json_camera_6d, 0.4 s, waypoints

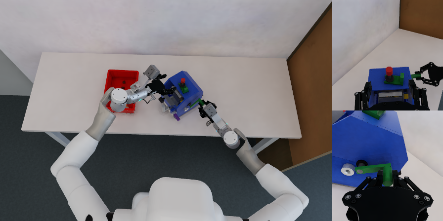R 181 -37 1253, -43 -66 62, 77 -62 -13, 16. L 14 -125 1109, 76 -33 55, 56 76 -33, 71. Camera 1267, 1 -40 -92
{"right": {"position": [0.181, -0.037, 1.253], "rotation": [-0.473, -0.426, -0.771, 0.771, -0.624, -0.129], "gripper": 0.016}, "left": {"position": [0.014, -0.125, 1.109], "rotation": [0.313, -0.562, -0.766, 0.563, 0.759, -0.326], "gripper": 0.071}}

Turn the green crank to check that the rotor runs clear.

{"right": {"position": [0.145, -0.025, 1.218], "rotation": [-0.481, -0.428, -0.765, 0.770, -0.624, -0.135], "gripper": 0.000}, "left": {"position": [0.013, -0.125, 1.109], "rotation": [0.319, -0.563, -0.762, 0.559, 0.761, -0.329], "gripper": 0.072}}
